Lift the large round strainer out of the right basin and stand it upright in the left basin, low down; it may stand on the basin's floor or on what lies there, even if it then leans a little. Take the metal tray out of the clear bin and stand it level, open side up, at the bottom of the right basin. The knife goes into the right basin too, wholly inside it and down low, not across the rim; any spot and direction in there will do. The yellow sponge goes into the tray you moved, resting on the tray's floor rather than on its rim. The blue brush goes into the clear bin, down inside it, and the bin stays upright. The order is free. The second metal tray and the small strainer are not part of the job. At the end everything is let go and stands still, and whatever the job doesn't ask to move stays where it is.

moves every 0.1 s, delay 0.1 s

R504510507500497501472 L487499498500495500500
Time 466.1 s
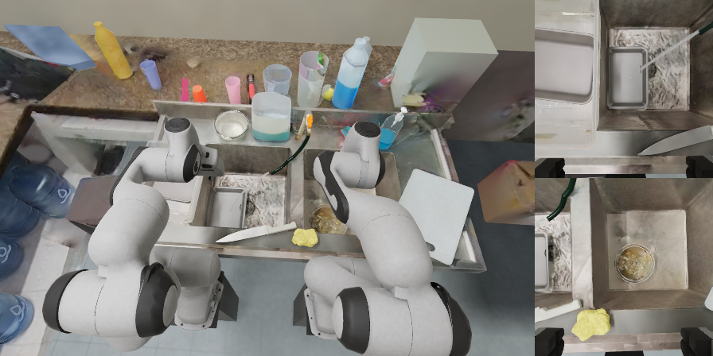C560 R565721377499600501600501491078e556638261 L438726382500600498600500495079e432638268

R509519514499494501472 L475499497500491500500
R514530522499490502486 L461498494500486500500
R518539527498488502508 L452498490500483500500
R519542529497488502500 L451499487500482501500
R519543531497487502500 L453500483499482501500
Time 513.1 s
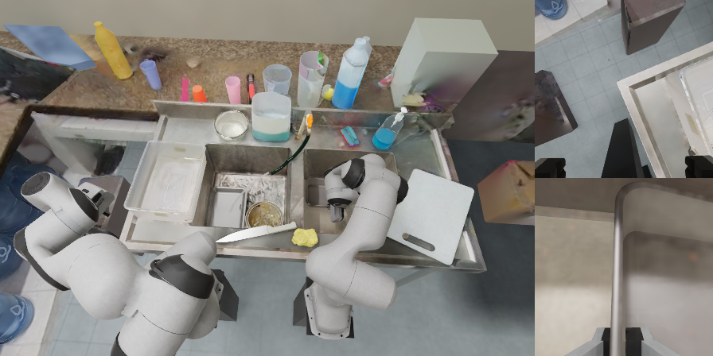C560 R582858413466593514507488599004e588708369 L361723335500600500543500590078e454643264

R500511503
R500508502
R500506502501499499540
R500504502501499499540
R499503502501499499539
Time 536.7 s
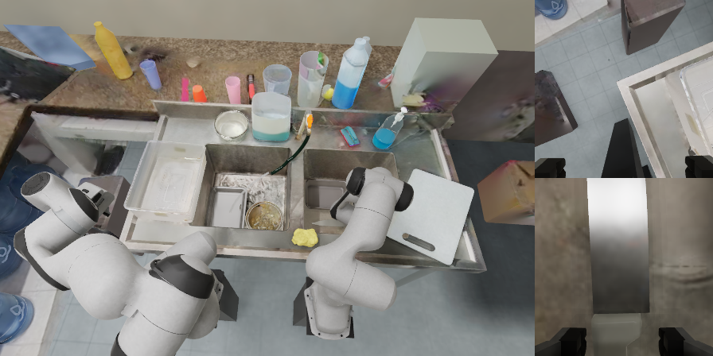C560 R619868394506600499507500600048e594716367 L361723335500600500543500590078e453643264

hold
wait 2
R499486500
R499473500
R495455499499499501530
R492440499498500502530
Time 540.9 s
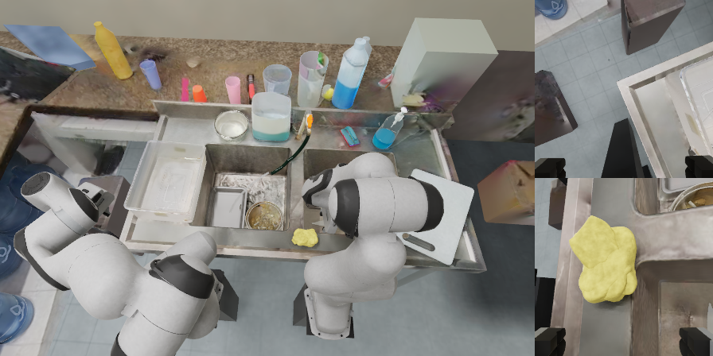C560 R556780359482592465502536593076e559634314 L361723335500600500543500590078e453643264

R477494492500503502500
R480494493500503502500
R482494495500503502500
R483494495500503502500
R483494496500503501500
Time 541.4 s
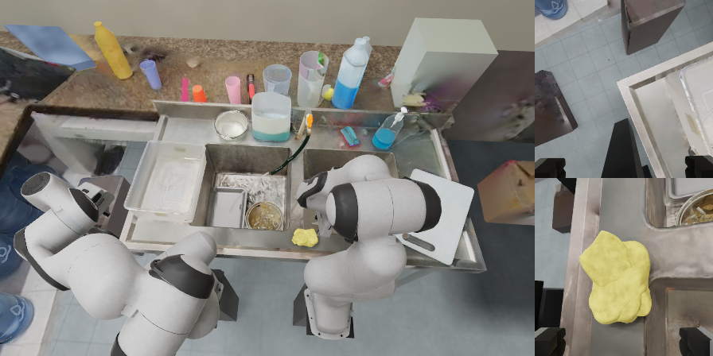C560 R551780356480591464502537593076e558633312 L361723335500600500543500590078e453643264

R483495496500503501500
R485494497500503501500
R488494498501503501500
R490494500501503501500
R492494501501503501500
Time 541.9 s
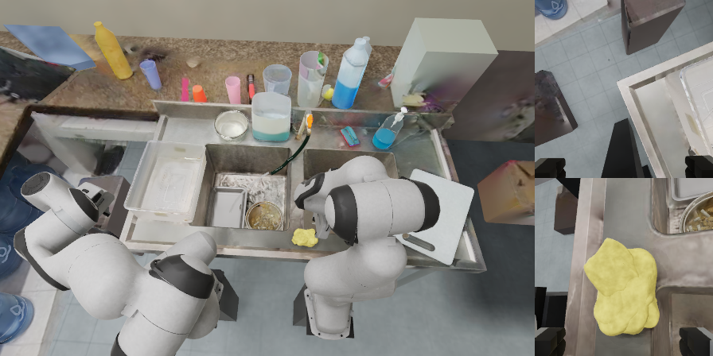C560 R548780354480591463502538592076e557633312 L361723335500600500543500590078e453643264

R492494501501503501500
R492494501501503501500
R493495500
R495496500
R497497499
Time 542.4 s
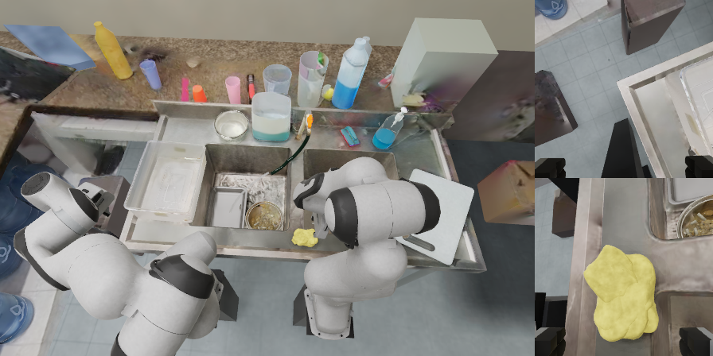C560 R547779355479591465504537593076e556633310 L361723335500600500543500590078e453643264

R499498499
hold
hold
hold
hold
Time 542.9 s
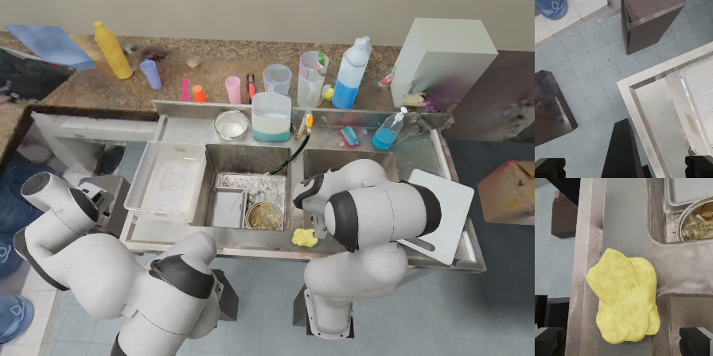C560 R546778354478591465504537593076e556633309 L361723335500600500543500590078e453643264

hold
hold
R490506496504500502500
R480511490508499503500
R475519486512498503500
R476524483513496502500
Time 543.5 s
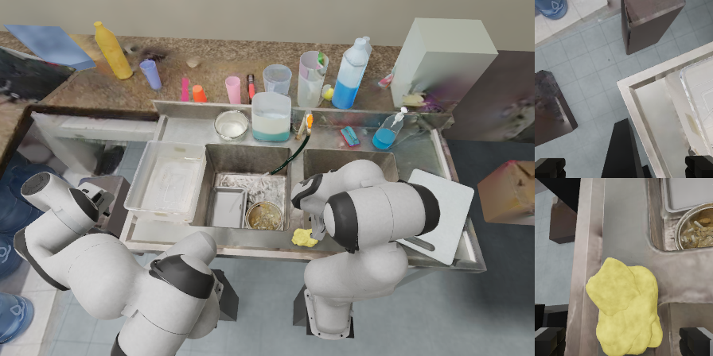C560 R542779353474591468505534594076e555633309 L361723335500600500543500590078e453643264

R486521486510496501500
R495524492509496500500
R502526498508496500500
R504527500507496500500
R504523500504496499500
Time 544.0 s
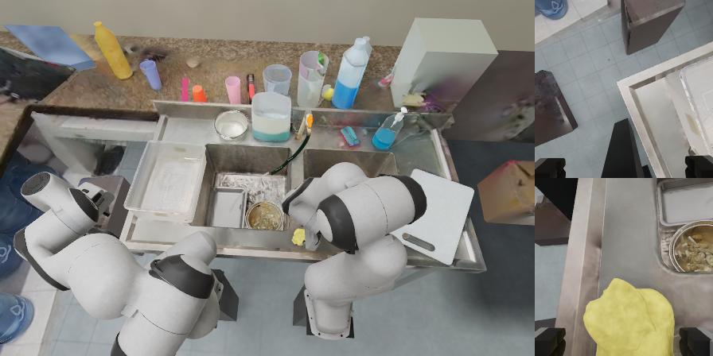C560 R537785349471594480503522598076e552634312 L361723335500600500543500590078e453643264

R502522503502496499500
R501520505502497499500
R500519505502497499500
R501519504502497498500
R501519504501497498500
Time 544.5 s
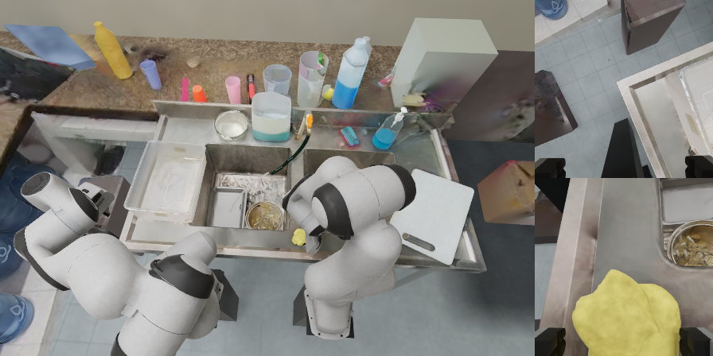C560 R537790348470594483502518598076e550636320 L361723335500600500543500590078e453643264

R501520504501497498500
R501517504501497498500
R502514503500497498500
R502512503
R502509503500498499495
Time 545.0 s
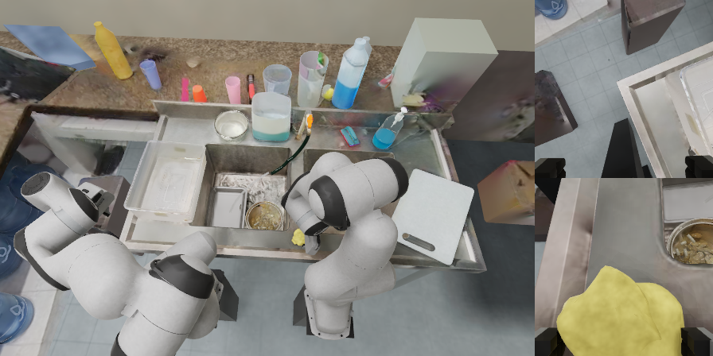C560 R537793348470594484502517598076e549638326 L361723335500600500543500590078e453643264

R503508503500498499495
R503508503500498499495
R503507502500498499495
R502506502500499499495
R501504501500500499495
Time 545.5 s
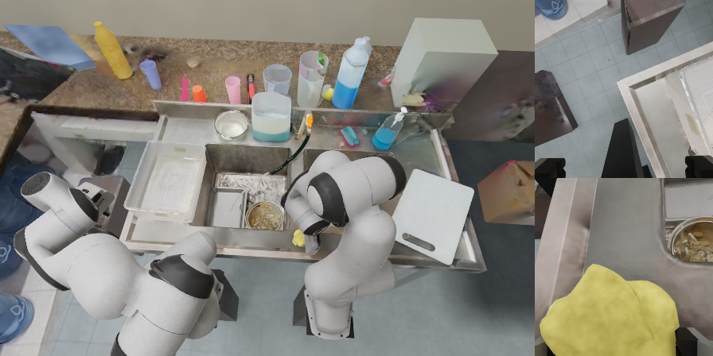C560 R537794349471594484500517599061e549639328 L361723335500600500543500590078e453643264

R501502501500500500495
R501500500500500500495
R501499500500500500495
R500498500500500500495
R500498500500500500495
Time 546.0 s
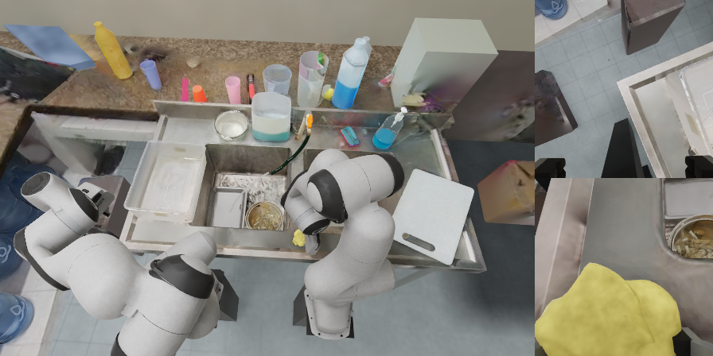C560 R538795349471594483500517598055e549640330 L361723335500600500543500590078e453643264

R500498500500500500508
hold
hold
hold
hold
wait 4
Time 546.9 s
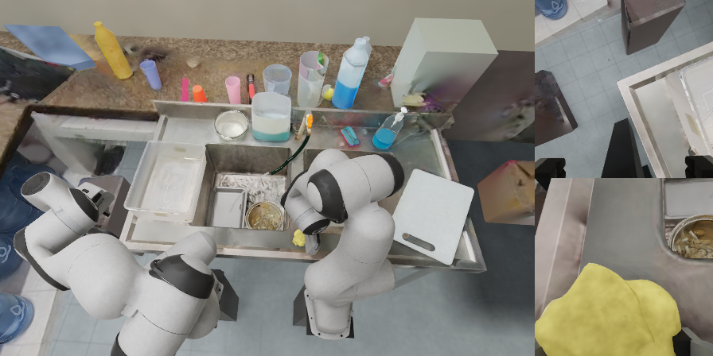C560 R538795349472594483500517598055e549640330 L361723335500600500543500590078e453643264

hold
hold
hold
hold
R500500498
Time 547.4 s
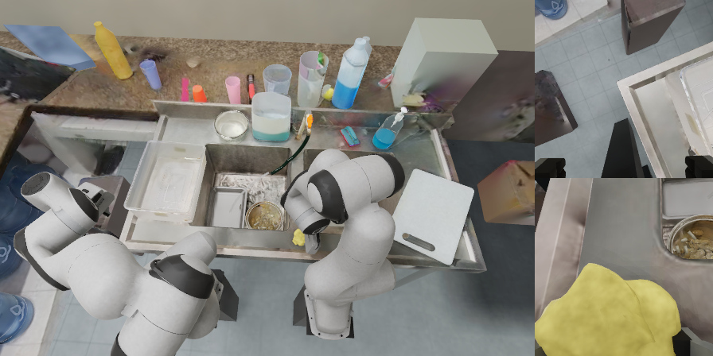C560 R538795350472594484500517599055e549640329 L361723335500600500543500590078e453643264

R500500498
R500495499497500499500
R499491501495500499500
R498483503491500498500
R497477505489501497500
R496471506486501496500
R496468506485501495500
